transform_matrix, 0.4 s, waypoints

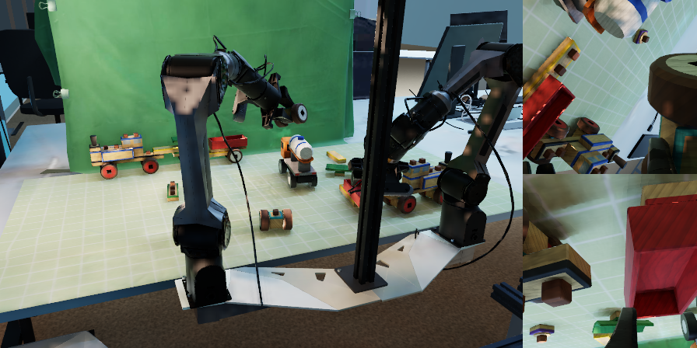R 154 -152 101, 66 -6 -75, 19 98 9, 69. L 298 8 253, 31 -76 -58, 54 -36 76, 31. Camera -689 424 499, 88 -31 -36, -33 -94 0
right matrix: -0.726 0.193 0.660 0.154 0.204 0.977 -0.061 -0.152 -0.656 0.091 -0.749 0.101; gripper: 0.069
left matrix: 0.781 0.544 0.306 0.298 0.546 -0.357 -0.758 0.008 -0.303 0.759 -0.576 0.253; gripper: 0.031

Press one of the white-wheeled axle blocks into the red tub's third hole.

right matrix: -0.700 0.189 0.688 0.155 0.134 0.982 -0.133 -0.162 -0.701 -0.001 -0.713 0.080; gripper: 0.068
left matrix: 0.786 0.541 0.299 0.295 0.538 -0.363 -0.760 0.008 -0.303 0.759 -0.577 0.254; gripper: 0.019
